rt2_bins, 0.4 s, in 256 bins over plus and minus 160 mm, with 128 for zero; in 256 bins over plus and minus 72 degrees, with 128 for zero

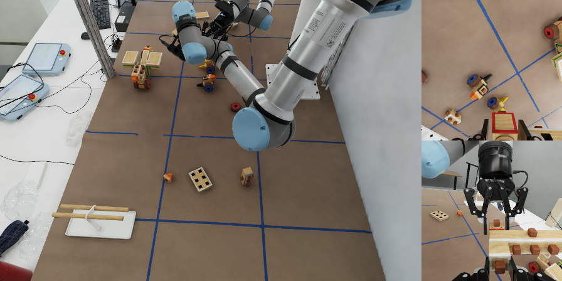R 455 55 256, 57 71 -41, 82 -52 24, 31. L 500 128 260, -3 -48 -88, 82 -51 25, 45. Camera 385 1124 1007, 2 -57 -82, -100 -4 0

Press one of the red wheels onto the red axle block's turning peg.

0 128 128 128 128 128 128 255 128 128 128 128 128 128 255
